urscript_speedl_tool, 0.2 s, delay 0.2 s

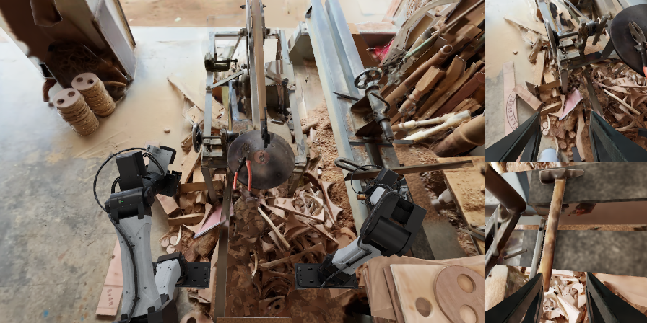R 553 963 359, 52 83 19, 8 17 -98, 42. L -214 696 349, 19 72 67, 96 -1 -27, 50. Camera 923, 1 87 49, 100 -1 0

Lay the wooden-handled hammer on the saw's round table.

speedl(in_tool([0.024, 0.014, 0.082, -0.06, 0.02, 0.17]), a=5) # right
rq_move(148) # right
speedl(in_tool([0.000, 0.000, 0.000, 0.00, 0.00, 0.00]), a=5) # left
rq_move(125) # left
